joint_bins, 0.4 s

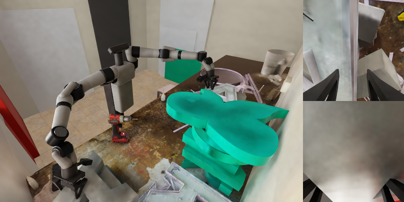R joints -33 87 -25 -60 -38 -43 -49, 350 -701 141, 16 -35 -92, 97 25 7, 74. L joints -83 25 -46 -29 -19 -37 -80, 613 276 273, 23 -5 -97, -84 49 -23, 39. Camera 793 -752 804, -47 68 -56, 83 56 0

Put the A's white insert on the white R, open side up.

126 129 129 128 128 128 128 93 126 128 118 129 135 131 131 114
